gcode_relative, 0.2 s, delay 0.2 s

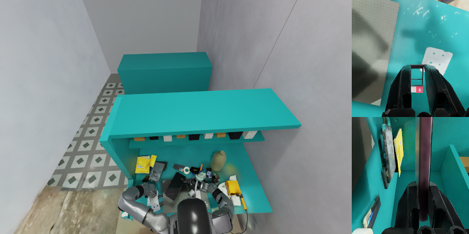R 277 8 102, 39 92 -1, 0 2 100, 9. L 166 189 69, -12 -4 -99, -26 97 -1, 15. Camera -60 63 1131, 67 -4 -74, -6 -100 -1

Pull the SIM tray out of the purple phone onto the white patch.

T1 G91 G1 X0.0 Y0.0 Z0.0 A0.0 B0.0 C0.0 S0.0
T2 G91 G1 X0.5 Y2.5 Z-3.5 A-0.3 B0.2 C-0.8 S0.0
